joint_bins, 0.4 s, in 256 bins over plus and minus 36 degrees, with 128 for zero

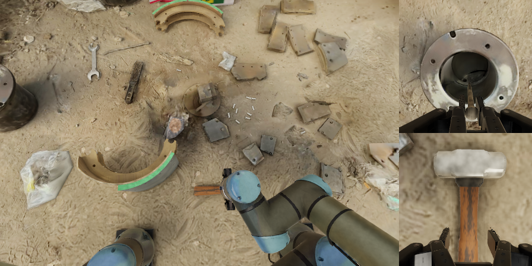R joints 118 -99 146 -138 -90 -62, 204 -44 45, 0 0 -100, -100 -2 0, 56. L joints 125 -55 50 -99 -89 -6, 568 876 324, 18 16 -97, -67 74 0, 18. Camera 182 69 817, 31 -2 -95, -3 -100 1

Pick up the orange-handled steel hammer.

128 142 133 110 128 128 163 128 127 141 115 128 128 0
